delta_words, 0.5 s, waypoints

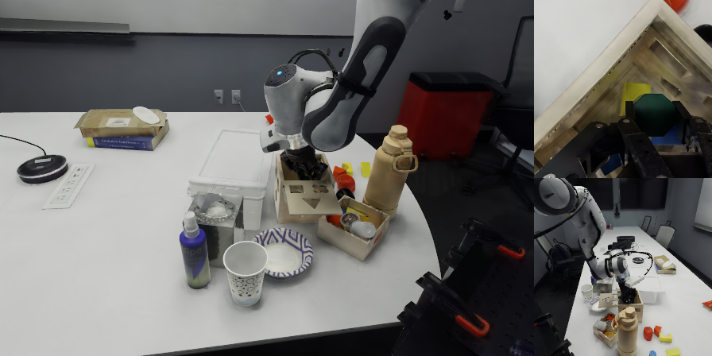R 133 503 733, 29 92 26, 74 -4 -67, 39. Camera 592, 2 56 83, 100 -3 0

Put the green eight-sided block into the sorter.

R left 2 down 6 away 8 tipaway 2 ccw 1 tipleft 1 open 15
